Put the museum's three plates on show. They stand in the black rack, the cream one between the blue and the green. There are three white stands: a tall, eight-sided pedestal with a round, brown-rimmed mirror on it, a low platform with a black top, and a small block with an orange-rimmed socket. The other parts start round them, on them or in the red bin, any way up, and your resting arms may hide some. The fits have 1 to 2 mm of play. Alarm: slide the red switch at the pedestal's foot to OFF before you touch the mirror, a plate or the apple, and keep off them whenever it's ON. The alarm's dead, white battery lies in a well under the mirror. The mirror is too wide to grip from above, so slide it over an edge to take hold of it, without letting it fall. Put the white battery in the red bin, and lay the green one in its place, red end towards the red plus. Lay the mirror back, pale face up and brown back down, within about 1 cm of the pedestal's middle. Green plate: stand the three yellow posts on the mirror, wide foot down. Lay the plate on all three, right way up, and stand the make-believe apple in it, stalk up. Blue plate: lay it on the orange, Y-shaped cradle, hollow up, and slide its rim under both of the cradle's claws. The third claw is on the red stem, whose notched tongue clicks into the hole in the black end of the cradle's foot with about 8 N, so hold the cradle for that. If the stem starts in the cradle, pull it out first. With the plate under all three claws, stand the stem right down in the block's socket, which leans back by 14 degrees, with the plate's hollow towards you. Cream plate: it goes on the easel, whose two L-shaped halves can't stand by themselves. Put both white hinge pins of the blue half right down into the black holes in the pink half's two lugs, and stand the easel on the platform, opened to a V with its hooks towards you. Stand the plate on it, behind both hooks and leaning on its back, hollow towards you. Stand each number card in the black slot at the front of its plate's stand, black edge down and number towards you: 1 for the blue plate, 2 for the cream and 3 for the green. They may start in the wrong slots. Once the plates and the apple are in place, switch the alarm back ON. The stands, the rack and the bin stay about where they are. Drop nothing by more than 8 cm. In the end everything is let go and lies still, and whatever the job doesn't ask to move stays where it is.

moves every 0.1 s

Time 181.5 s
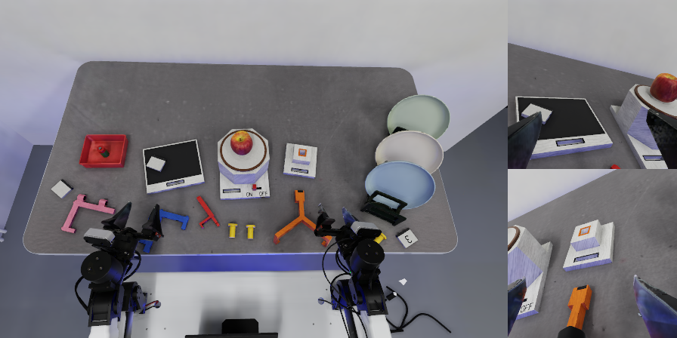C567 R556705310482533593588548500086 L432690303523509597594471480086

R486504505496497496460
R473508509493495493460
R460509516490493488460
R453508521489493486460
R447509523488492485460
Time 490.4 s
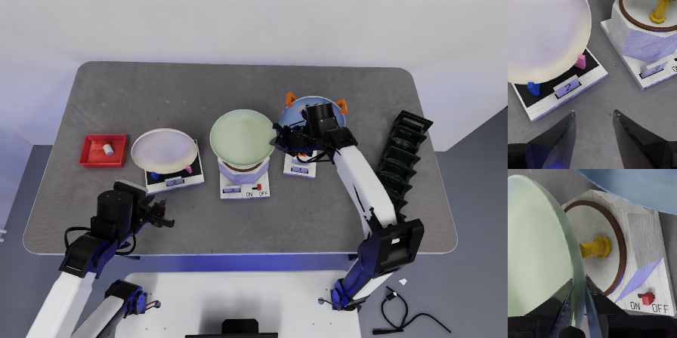C567 R512688350437572529569569480007 L443683306527570566593500462030

R499495504
R500496504
R500497503
hold
hold
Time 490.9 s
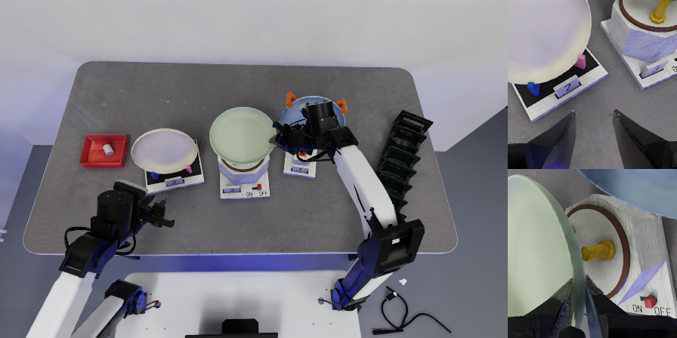C567 R512686351436571530569570481007 L443683306527570566593500462030

hold
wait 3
R499506501
R498512503
R497517503
R498519502
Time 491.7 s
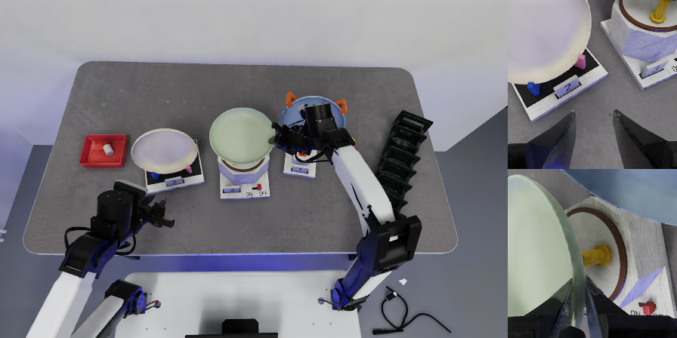C567 R511690352436571531569570482007 L443683306527570566593500462030

R498515501
R499513500
R499513499
R500514499
R500509499
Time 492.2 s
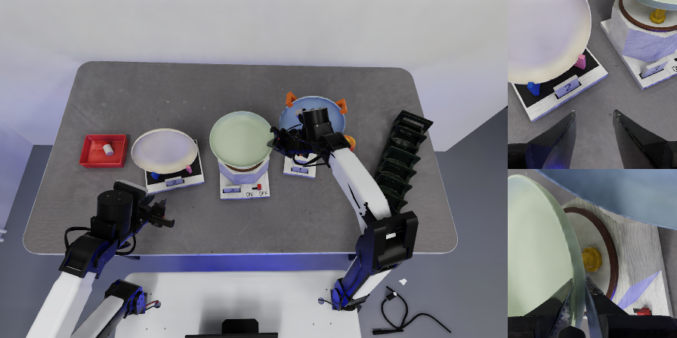C567 R511695353436570531569570482007 L443683306527570566593500462030

R500505499
R500504498
R500504498
R500504498
R501504498
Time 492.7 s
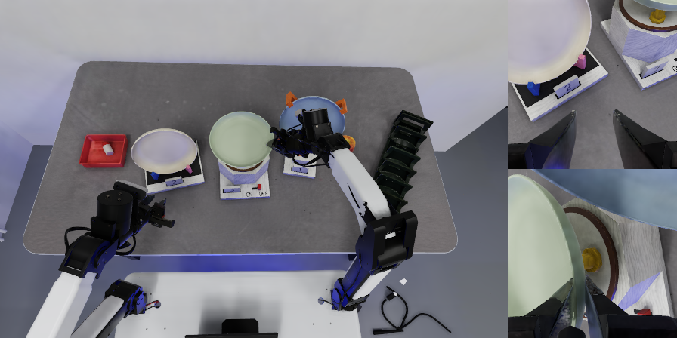C567 R510695353436570531568571482007 L443683306527570566593500462030

R501503498
R500502498
R500502498
R501502498
R500502499
R500502499
R500502499
R500502499
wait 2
R500501500499500500540
R500501500499500500540
R500499501500500501540
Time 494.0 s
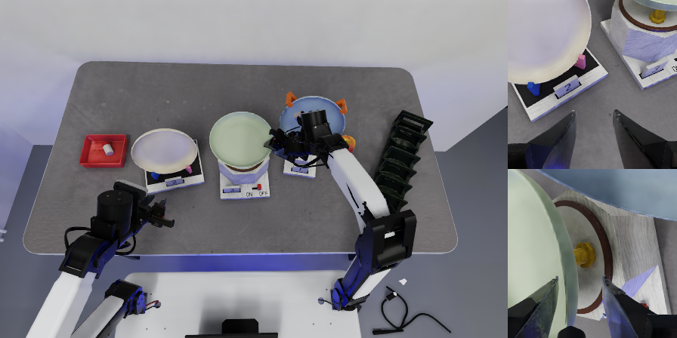C567 R510697351436572529569569480041 L443683306527570566593500462030

R501495503502500502540
R500495503502500501537
R500496502502500501523
R500497501501500501508
R500497501
